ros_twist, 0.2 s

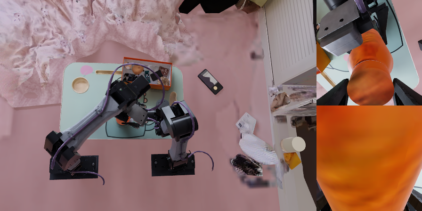R 215 3 96, 2 99 -10, 100 -2 4, 69. L 210 4 222, 1 -1 -100, -89 46 -2, 47. Camera 8 -3 1164, 23 -13 -96, -3 -99 13

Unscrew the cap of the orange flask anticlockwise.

right_twist: {linear: {x: 0.001, y: 0.000, z: 0.000}, angular: {x: 0.01, y: -0.01, z: 0.02}}
right_gripper: {position: 0.028}
left_twist: {linear: {x: 0.002, y: -0.002, z: 0.000}, angular: {x: -0.02, y: 0.00, z: 1.38}}
left_gripper: {position: 0.002}
